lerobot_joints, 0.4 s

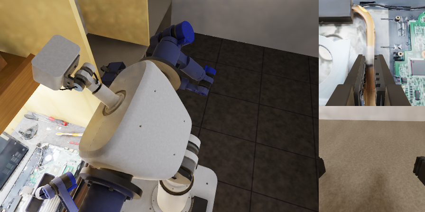R joints -88 73 110 -132 29 29 -5, 444 -441 65, 93 -2 -37, -1 -100 2, 82. L joints 47 97 -52 -108 27 86 -37, 425 255 31, 60 4 -80, 8 -100 0, 8. Camera -162 294 1058, 17 -53 -83, -95 -30 0
{"right_j1.pos": -88.3, "right_j2.pos": 72.6, "right_j3.pos": 110.1, "right_j4.pos": -132.0, "right_j5.pos": 28.7, "right_j6.pos": 29.1, "right_j7.pos": -4.5, "right_grip.pos": 100, "left_j1.pos": 46.7, "left_j2.pos": 96.9, "left_j3.pos": -52.0, "left_j4.pos": -108.2, "left_j5.pos": 27.4, "left_j6.pos": 85.6, "left_j7.pos": -37.2, "left_grip.pos": 10}

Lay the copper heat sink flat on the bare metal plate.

{"right_j1.pos": -88.3, "right_j2.pos": 72.6, "right_j3.pos": 110.1, "right_j4.pos": -132.0, "right_j5.pos": 28.7, "right_j6.pos": 29.1, "right_j7.pos": -4.5, "right_grip.pos": 100, "left_j1.pos": 46.8, "left_j2.pos": 96.9, "left_j3.pos": -52.0, "left_j4.pos": -108.1, "left_j5.pos": 27.7, "left_j6.pos": 85.4, "left_j7.pos": -37.2, "left_grip.pos": 28}
